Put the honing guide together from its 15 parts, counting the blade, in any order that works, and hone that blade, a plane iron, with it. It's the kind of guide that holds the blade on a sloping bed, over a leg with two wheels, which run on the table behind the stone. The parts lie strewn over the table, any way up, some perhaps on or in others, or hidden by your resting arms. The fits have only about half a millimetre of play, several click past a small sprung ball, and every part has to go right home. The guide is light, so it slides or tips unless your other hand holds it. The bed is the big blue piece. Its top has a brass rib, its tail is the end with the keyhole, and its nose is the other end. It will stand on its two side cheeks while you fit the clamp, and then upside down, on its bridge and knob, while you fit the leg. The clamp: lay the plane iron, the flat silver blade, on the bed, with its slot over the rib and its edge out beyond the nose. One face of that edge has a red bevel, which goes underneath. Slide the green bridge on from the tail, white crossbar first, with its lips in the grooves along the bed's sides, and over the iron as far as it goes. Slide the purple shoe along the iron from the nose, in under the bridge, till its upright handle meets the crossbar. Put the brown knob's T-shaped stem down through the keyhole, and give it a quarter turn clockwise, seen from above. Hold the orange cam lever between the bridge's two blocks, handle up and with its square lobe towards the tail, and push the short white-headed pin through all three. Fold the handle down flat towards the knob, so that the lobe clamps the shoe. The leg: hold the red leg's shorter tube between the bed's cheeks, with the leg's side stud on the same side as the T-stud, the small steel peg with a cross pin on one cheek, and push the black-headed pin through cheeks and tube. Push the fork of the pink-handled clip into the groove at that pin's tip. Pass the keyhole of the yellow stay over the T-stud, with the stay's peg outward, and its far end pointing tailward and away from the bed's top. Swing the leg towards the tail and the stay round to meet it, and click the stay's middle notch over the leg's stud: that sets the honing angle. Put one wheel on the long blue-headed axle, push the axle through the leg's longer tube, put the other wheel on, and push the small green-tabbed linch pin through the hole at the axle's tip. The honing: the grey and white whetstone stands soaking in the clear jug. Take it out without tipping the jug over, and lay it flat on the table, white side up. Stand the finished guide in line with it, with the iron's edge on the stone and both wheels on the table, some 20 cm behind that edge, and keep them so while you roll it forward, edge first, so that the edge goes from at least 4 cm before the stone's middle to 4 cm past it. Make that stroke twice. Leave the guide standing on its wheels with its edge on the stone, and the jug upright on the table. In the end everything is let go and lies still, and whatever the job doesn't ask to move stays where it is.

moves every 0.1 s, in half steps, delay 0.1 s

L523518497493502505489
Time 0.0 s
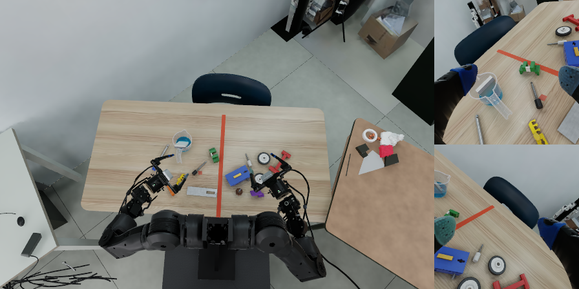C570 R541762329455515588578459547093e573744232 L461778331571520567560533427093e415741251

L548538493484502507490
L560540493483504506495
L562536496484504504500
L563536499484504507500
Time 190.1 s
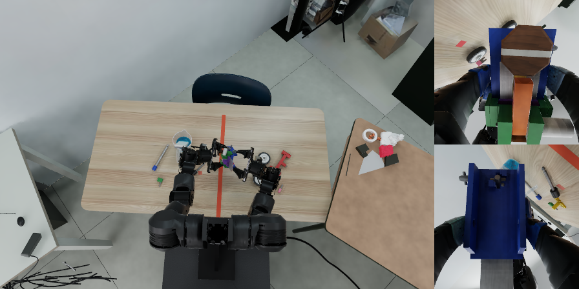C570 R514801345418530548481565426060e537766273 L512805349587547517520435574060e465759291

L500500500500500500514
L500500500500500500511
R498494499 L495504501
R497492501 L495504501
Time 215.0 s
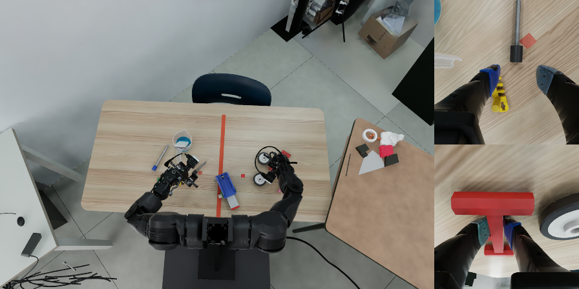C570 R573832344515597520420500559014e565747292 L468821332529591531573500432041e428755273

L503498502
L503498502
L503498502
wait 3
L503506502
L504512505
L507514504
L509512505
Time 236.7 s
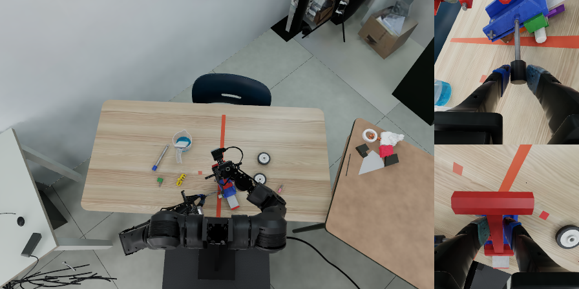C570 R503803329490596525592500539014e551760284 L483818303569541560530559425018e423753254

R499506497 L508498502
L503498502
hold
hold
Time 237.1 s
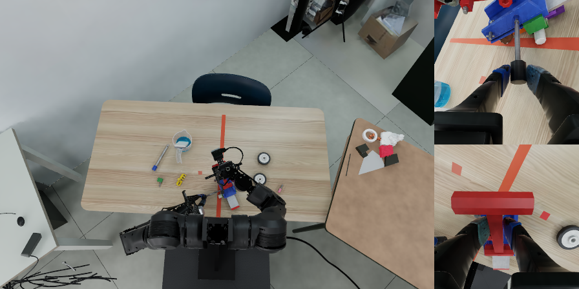C570 R503804329490596525592500539014e551761284 L484818303569541560530559425018e424753254

R501506498
R501510498
R500514496
R499516497
R499512497
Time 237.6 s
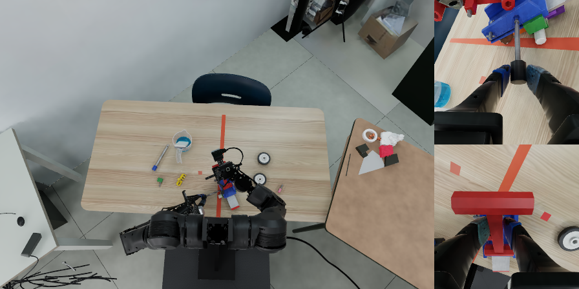C570 R503806329490596525592500539014e550761283 L484818303569541560530559425018e424753254

R499512497
R499514497
R499512497
R499512497
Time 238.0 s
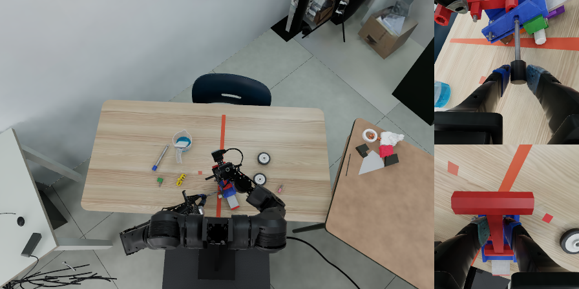C570 R503808329490596525592500539014e550761283 L484818303569541560530559425018e424753254

R498514499
R499512497
R500506496
R501502498
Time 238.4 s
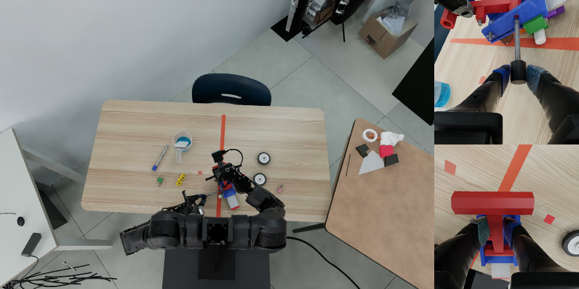C570 R503810329490596525592500539014e550762282 L484818303569541560530559425018e424753254

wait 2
L503502499500496500490
L508502498
L512500500
L512498503
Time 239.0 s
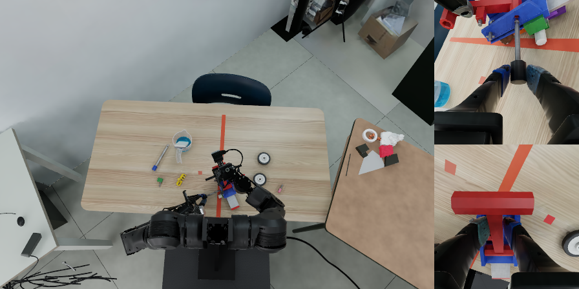C570 R503810329490596525592500539014e550762282 L485818303568542561531559425018e424754254

L513496505501500498490
L515496506
L518496508
R497500498 L520496509
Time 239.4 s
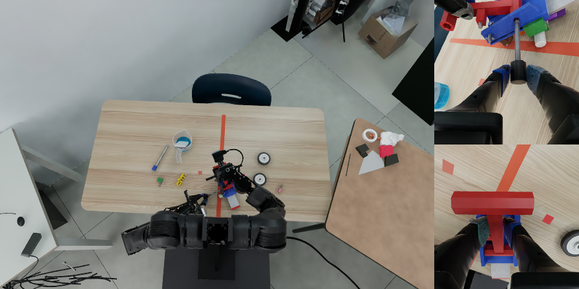C570 R504811329490596525592499539014e550762282 L487818304568541561531559425018e425754254

L515498506
L513498505
L515498506
L515498506
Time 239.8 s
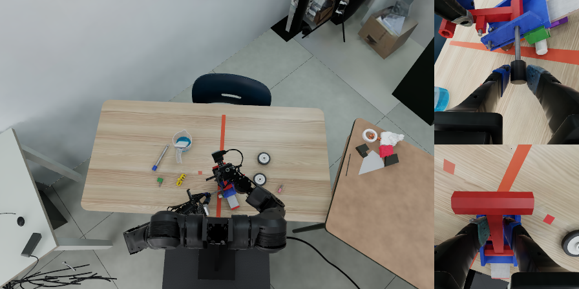C570 R503811329490596525592500539014e550762282 L489818305568541561532559425018e426755255

L515498506
L515498506
L515498506
L515498506
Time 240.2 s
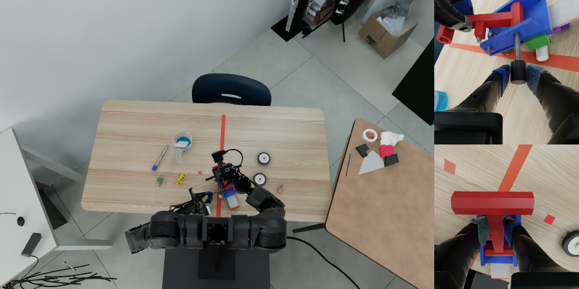C570 R503811329490596525592500539014e550762282 L492818306568541561532559425018e428756255

L515498506
L515498506
L515498506
L515498506
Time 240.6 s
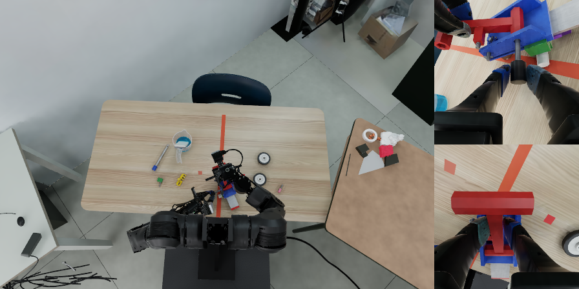C570 R503811329490596525592500539014e550762282 L494818307568541561532559425018e429757256

L513498505
L515498506
L500500500
L500500500500500500490
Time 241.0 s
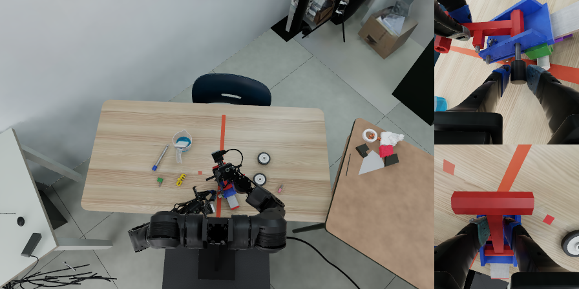C570 R503811329490596525592499539014e550762282 L496818308567542561532559425018e430758256

hold
hold
hold
L504496500
L509494501501502498490
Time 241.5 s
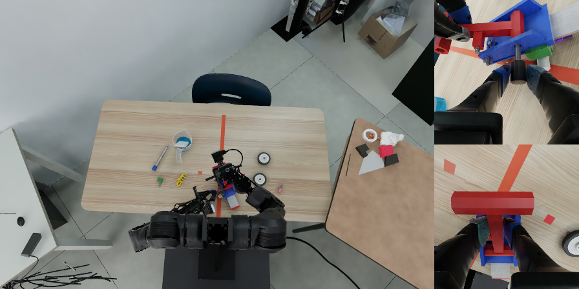C570 R503811329490596524592500539014e550762282 L496818308567542561532559425018e430758256

L511492502502502497490
L516494505
L519494507
L519494507
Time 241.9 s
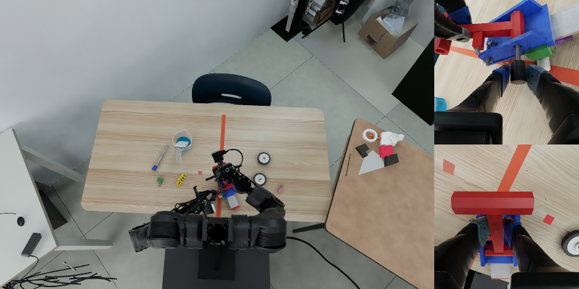C570 R503811329490596525592499539014e550762282 L496818308567542561532559425018e430758257

L524494507
L526492508
L524492507
L522494506
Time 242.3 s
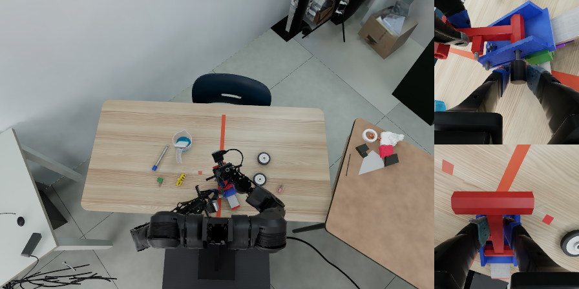C570 R504811330491596525592499539014e550762282 L498818309567542561532559425018e432759257

L524494507
L519494507
R503502502 L517494507
R503502502 L519494507
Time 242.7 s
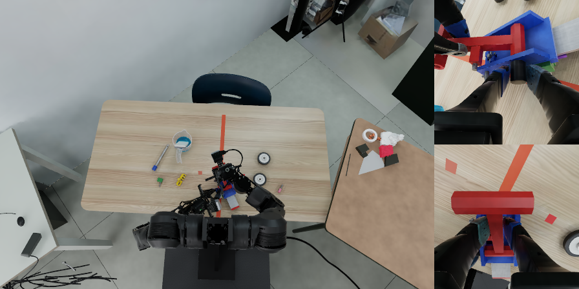C570 R503811329490597524592500539014e550762282 L501818310567542561532558425018e433760258

L519494507
L516494505
L512494503
L512494503
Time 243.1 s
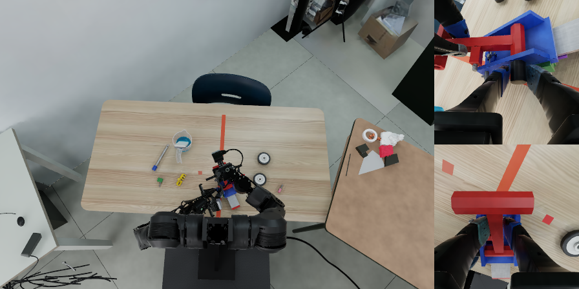C570 R504811330491596525592499539014e549762282 L502818311567542561532559425018e434761258

L512494503
L500500500500500500490
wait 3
R499504502492500498490 L497500501
R497508505485500494490 L495502501500498500490
R496506507487500495490 L495502501
R496506507485498494490 L496502500
R497510505483498493490
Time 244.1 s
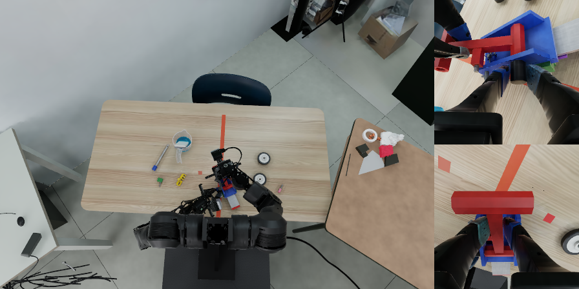C570 R503812330493598517592500539014e547761285 L502818311567542561532559425018e434761258

R497506505487500495490
Re498488520
Re506490513
hold
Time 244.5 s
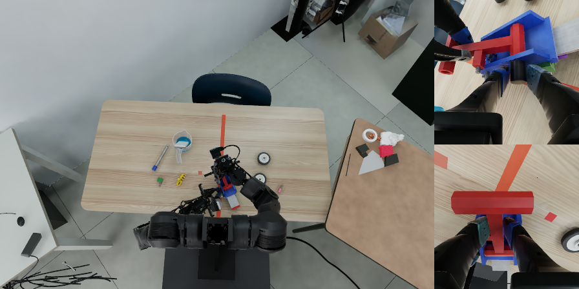C570 R503813330496600509592500540014e544759289 L502818311567542561532559426018e434761258

hold
hold
R510500506503502495490
R519500511504502493490
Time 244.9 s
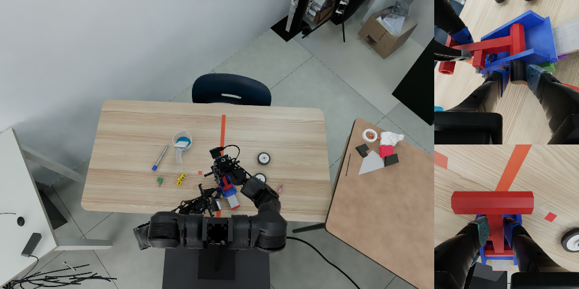C570 R503813330496600509592500540014e545759290 L502818311567542561532559426018e434761258

R517500510504502493516
R515500511505502496516
R515498511505500496512
R515498511505502496500
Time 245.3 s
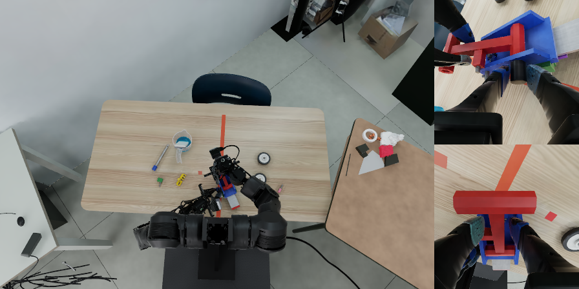C570 R503814330497600509592500539028e545758290 L502818311567542561532559426018e434761258

R514498512505502496500
R515500511505502496500
R513500510
R508500507
R502498504
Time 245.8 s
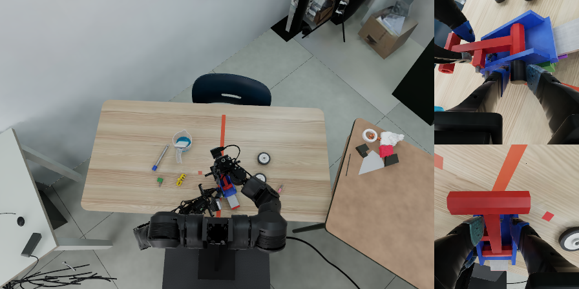C570 R504814331498599510592498539028e545758290 L502818311567542561532559426018e434761258

R497482498499500502500
R492468493498498503500
R490464494499498506500
R494476499e516486516
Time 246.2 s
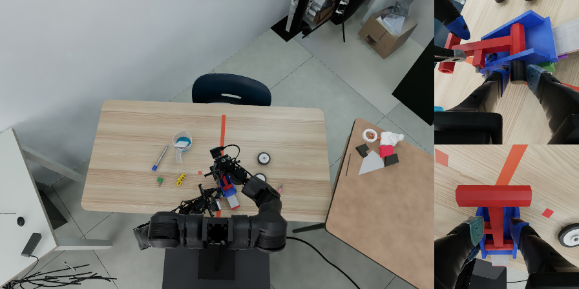C570 R503810330497600509592499540028e546758290 L502818311567542561532559426018e434761258

R500482500e517482519
R505480503
R502480501
R498482499
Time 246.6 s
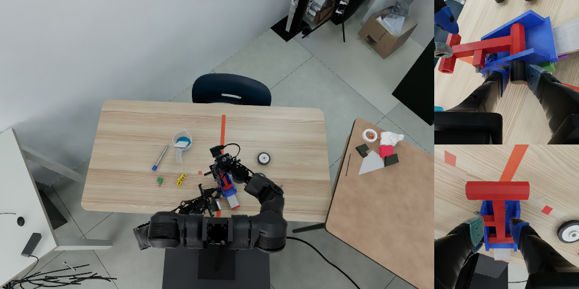C570 R503806330495599509592501539028e548756293 L502818311567542561532559426018e434761258

R501484498
R500484500
R500484500e512482516
R500490500e513482517
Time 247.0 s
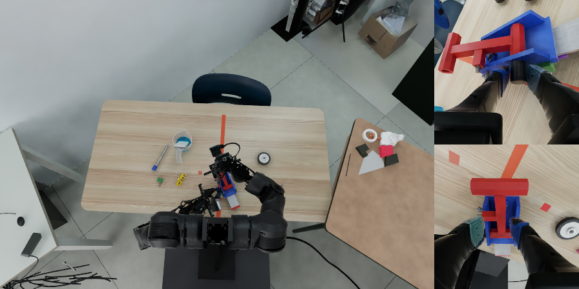C570 R503803329495599509592501539028e549755294 L502818311567542561532559426018e434761258

R504494505
R503498502
hold
hold
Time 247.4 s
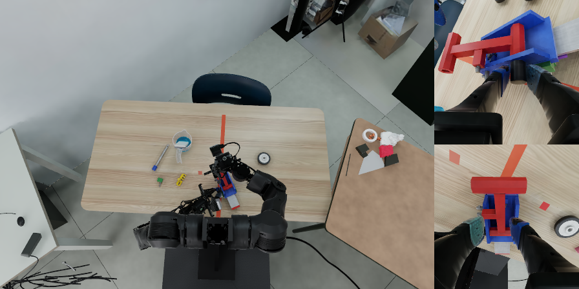C570 R503802329495599509592501539028e551753295 L502818311567542561532559426018e434761258

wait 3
R511498525515496497500
R525496549531490495500
R533492558536488493500
R534490557536486493500
R531486555535484492500
